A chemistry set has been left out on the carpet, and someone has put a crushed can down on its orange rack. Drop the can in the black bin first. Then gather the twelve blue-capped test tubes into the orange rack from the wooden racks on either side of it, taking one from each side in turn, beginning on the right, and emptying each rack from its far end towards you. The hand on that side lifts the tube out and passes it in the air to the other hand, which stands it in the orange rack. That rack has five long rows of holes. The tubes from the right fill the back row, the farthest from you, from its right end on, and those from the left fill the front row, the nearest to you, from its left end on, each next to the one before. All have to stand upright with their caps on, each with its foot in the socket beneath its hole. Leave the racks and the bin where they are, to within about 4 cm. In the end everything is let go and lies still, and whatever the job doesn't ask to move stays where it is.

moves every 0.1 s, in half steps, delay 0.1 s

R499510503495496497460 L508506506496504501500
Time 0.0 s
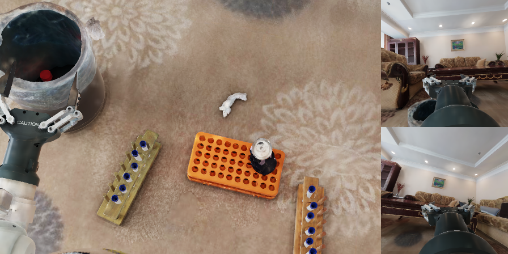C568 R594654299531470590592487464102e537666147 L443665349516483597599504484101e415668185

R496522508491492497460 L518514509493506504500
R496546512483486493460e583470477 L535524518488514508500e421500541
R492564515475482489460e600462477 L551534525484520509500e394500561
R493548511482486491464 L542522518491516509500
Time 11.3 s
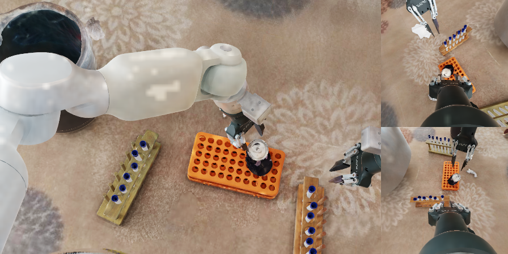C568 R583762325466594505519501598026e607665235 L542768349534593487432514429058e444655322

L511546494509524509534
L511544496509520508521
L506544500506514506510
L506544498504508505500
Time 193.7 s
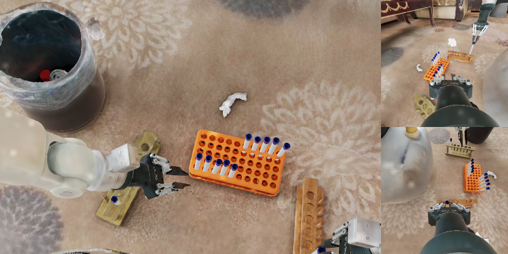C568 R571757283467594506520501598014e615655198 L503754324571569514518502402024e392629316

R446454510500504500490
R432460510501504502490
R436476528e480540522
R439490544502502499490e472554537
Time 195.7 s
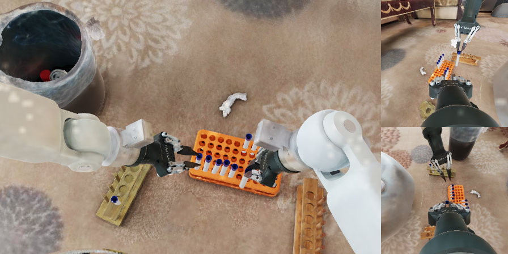C568 R532748323467594509530501595014e595676237 L509754336571569514517502402024e397630319

R458500565 L515502546
R474502542 L511500532
R480502540500504500490 L507498527
R479502543 L509500520
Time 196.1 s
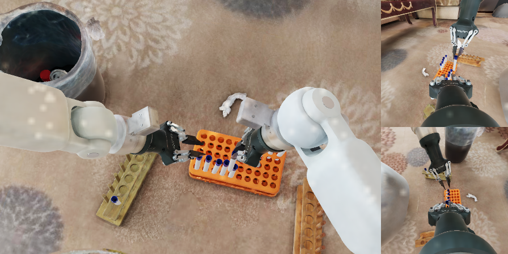C568 R526748333468594510532501595014e588677246 L511754343571569514518502402024e399631321

R474498542 L510498524
R482500534 L507498521
R486502528500504500490 L506500517
R490502520 L504500511
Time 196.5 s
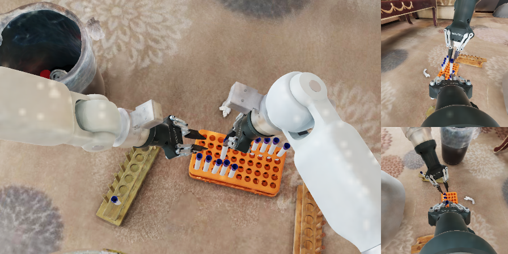C568 R521747340468594511533501594014e584677253 L513754346571569514518502402024e401631321

R493500517 L503498509
R495498516 L503500508
R493498517 L504498507
R492500515 L504498507
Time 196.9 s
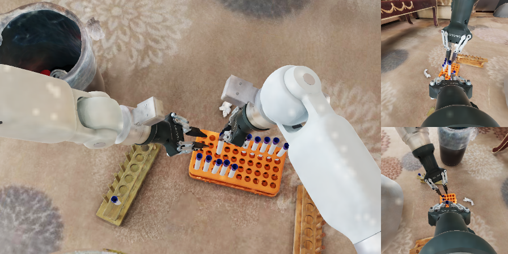C568 R519747343468594511534501594014e581677255 L513754348571569514518502402024e402631322

R492500515 L503500508
R494500513 L503498508e497506497
R498500507 L502498506
hold
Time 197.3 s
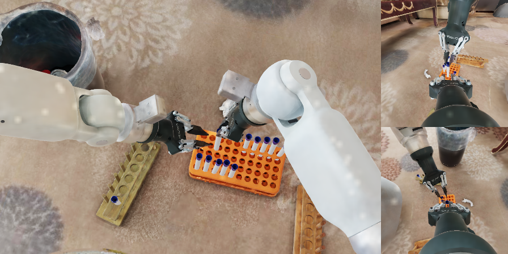C568 R518748346468594511534501594014e579676257 L514754348571569514517502402024e402632322

L494502502
L496502501
L496500501
hold
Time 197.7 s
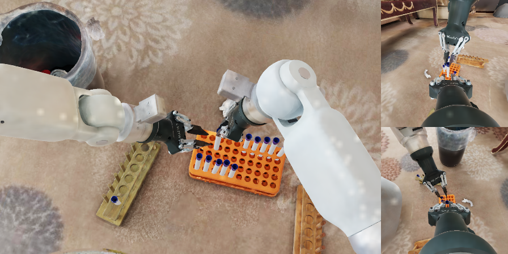C568 R518748346468594511534501594014e579676257 L514754349571569514518502402024e402632322

hold
hold
hold
L509504501
L518508503499502503500
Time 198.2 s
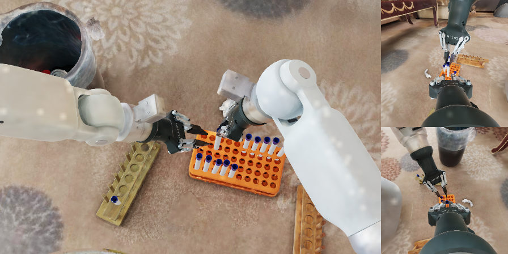C568 R518747346468594511534501594014e579676258 L514754349571569514518502402024e401632321

L528510503
L532508506499500503500
L527508506
L524508503
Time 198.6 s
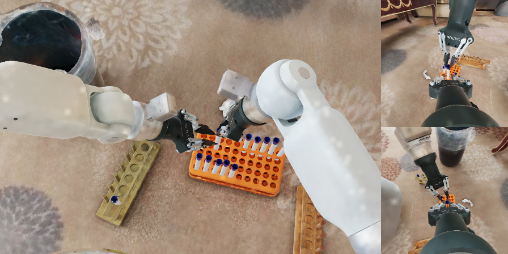C568 R518747346468594511534501594014e579676258 L518756349570570513517501401024e406633323

L513506502500500500475
L506502500500500500475
L503502501500500500484
L503500501500500500489
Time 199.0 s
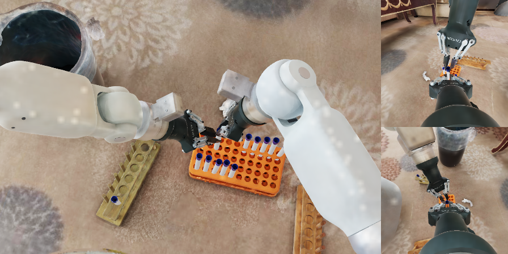C568 R518747346468594511534501594014e579676258 L521756350570570513517501401011e408635324

R500500500500502500514 L503500501500500500489
R500500500500500500511 L502500499500500500489
R500500500500500500509
R499498498
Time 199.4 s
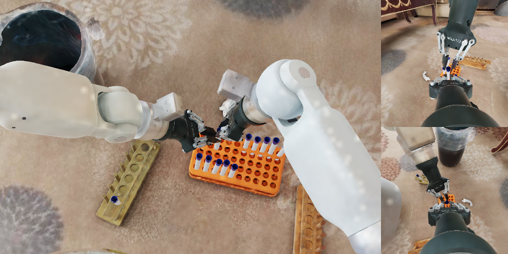C568 R518748346468594511535501594023e579676257 L521756350570570513517501401011e408635324

R510488492 L505504503
R519476487 L508508506
R541484478505510509500 L514518510
R552496468508518518500 L520526516
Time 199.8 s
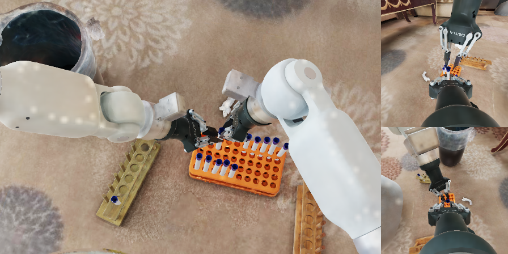C568 R521745345467594512535500594024e581677255 L523758350570570513517501401011e410636324

R547506470506512513500 L515520514
R540510476509514514500 L518526517501500497490e520532496
R542516475513520521500 L527538525e532542494
R544524473507516515500 L521530518
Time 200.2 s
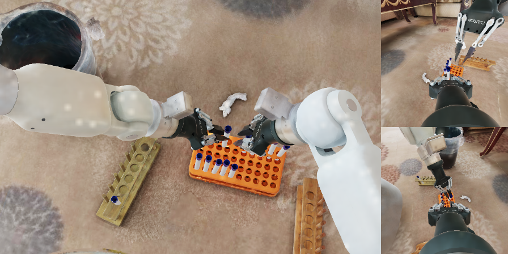C568 R529746340458588522546499589024e585682239 L527763353571570513517501401011e415640325

R538520475507514515500e487524424 L522526522501498497490
R538512481513516519500e481524418 L523532524
R540522474508518516500 L522532516
R533516478506514513500 L512522517
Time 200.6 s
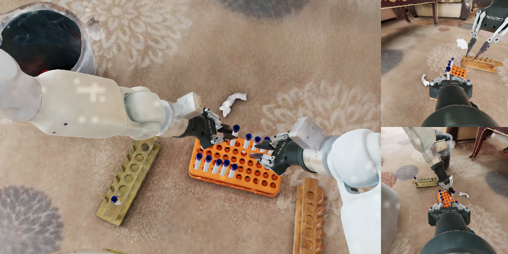C568 R537751335452581533555499583024e584686222 L532769357572569513517501401011e421646324

R527510485506510513500 L509514516
R528512484505510509500 L509514509
R525512487504510507500 L508510506
R520510489502506506500 L506510504499500498490
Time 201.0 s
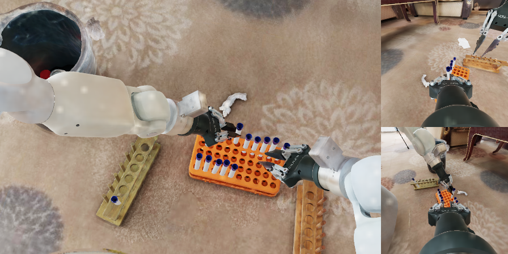C568 R542753332448576540561500579024e583687214 L534771359571569513517501402011e425649324

R515506493502504506500 L504508505
R515506495502506506500e488506483 L504506505
R516510491501506504500 L506504504
R514508491501506504500 L505506503
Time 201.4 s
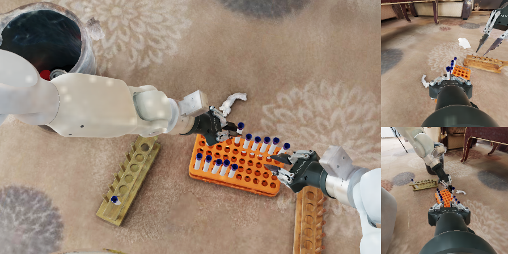C568 R545754331447573543564501577024e582688210 L535773360572568513517501402011e427651323

R511506494503504503500 L503506501
R507504496
R503504497
hold
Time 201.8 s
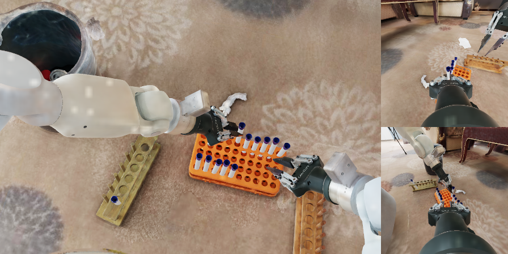C568 R546755330446571545566501575024e581688207 L536774361572568513517501402011e428651323

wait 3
L500510500
L502518499501500504490
L499526498
L499528498
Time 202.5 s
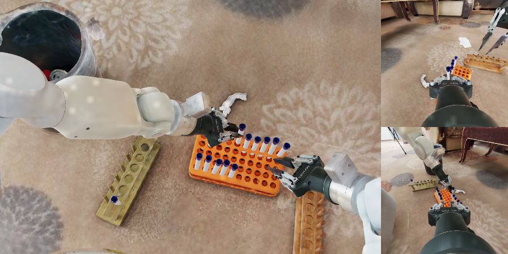C568 R546755330447571546566501575024e581688207 L536776360571569514517501402011e429653323

L494536500
L494536500
L494524502
L494520502
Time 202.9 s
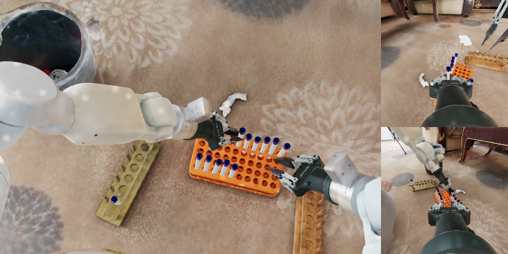C568 R546755330447571546566501575024e581688207 L536781360571569514517501402011e433657321

L496520501
L497522497
L496518499
L496516501
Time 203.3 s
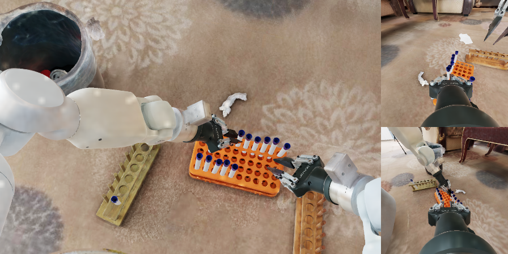C568 R546755330447571546566501575024e581688207 L536785360571569514517501402011e435659319

L496516501
L497518499
L496514501e501516489
L498508501e497512491
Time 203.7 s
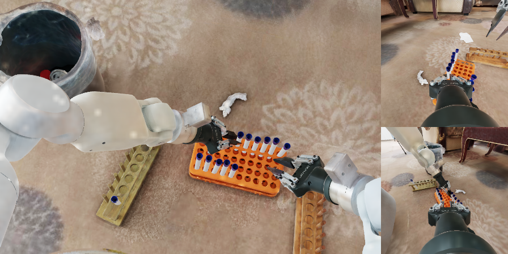C568 R546755330447571546566501575024e581688207 L536788360571569513517502401011e436661318

L497502503
L494502502
L494502502
L494502502
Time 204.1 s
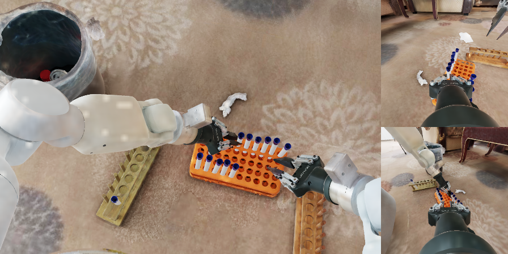C568 R546755330447571546566501575024e581688207 L536788360571569514517502401011e436663317

L496502501
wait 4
L498500501500500500514
L498500501500500500514
L498500501500500500512
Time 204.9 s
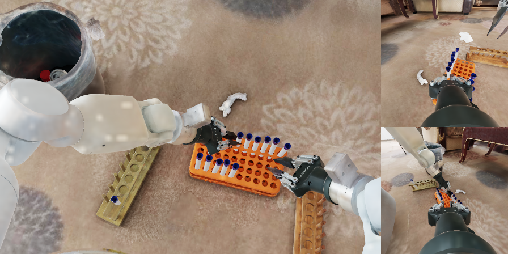C568 R546755330447571546566501575024e581688207 L536788360571569514517502402012e436662317

L502498499
L491486497
L479474494
L455450492499504504500
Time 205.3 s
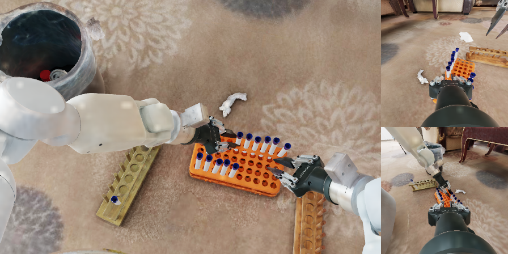C568 R546755330447571546566501575024e581688207 L535788360571569514517502402024e435662318

L442432484500510506500
L432420480501514508500
L427422472500516513500e411424513
L435440465500516513500e425440502
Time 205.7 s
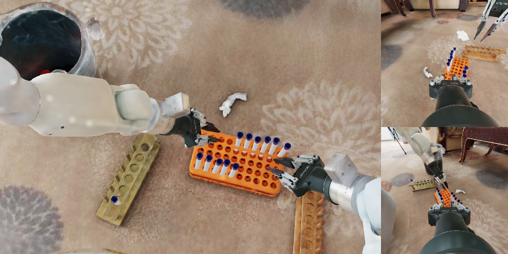C568 R546755330447571546566501575024e581688207 L522777359568573511513503401024e420649322

L448454465501514508500
L451466460498514507500
L466480475499508504500
L466490473500506506500
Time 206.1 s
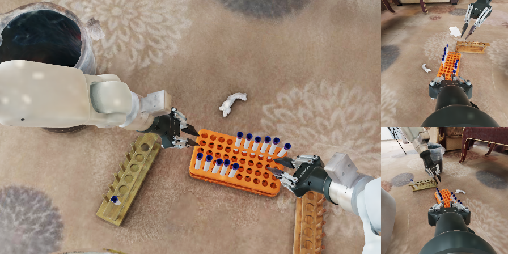C568 R546755330447571546566501575024e581688207 L508767353562579504502504400024e407638322

L455494460501510508500
L439494455499512509500
L465494470499508504500
L467494471499506504500e470490487
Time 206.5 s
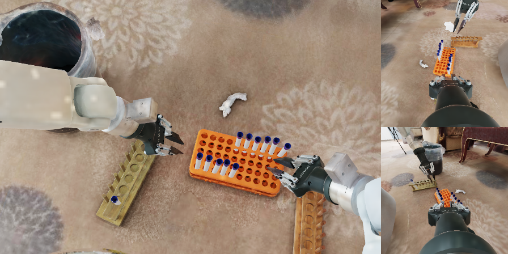C568 R546755330447571546566501575024e581688207 L499767347558582501496505400024e401634321

L454494463501510508500
L439496455499510509500
L468496468499508504500
L466496469500506506500
